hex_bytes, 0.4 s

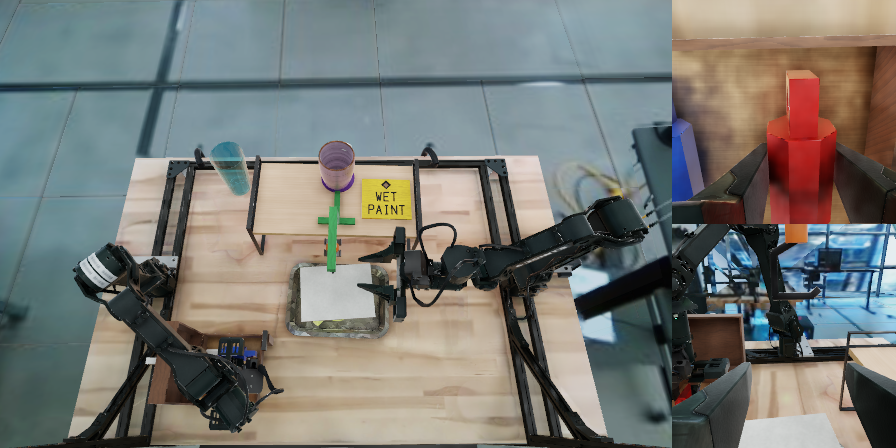R 48 790 258, -100 1 6, 6 0 100, 50. L -248 1012 59, 1 100 1, -1 1 -100, 32. Camera 1038, -1 91 42, 100 1 0

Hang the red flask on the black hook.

8008008008008008006128017F876A8018017FBFFF
